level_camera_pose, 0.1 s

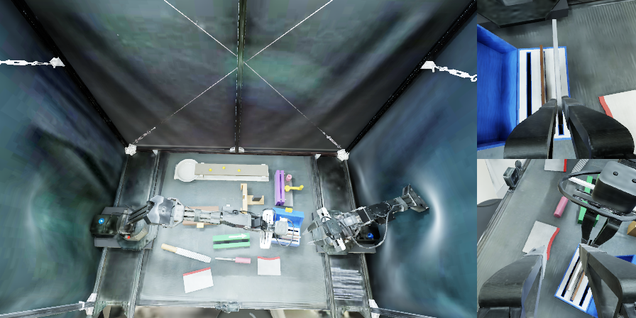R 270 940 141, -77 58 -26, -34 -2 94, 29. L 195 1093 180, 70 71 -10, -15 0 -99, 4. Camera 1239, 1 90 44, 100 -2 0
R568735285423558474466498594029 L549773295570571490485500401004

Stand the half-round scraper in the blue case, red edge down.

R567738284424558473466500594030 L549773295570571490485500401000
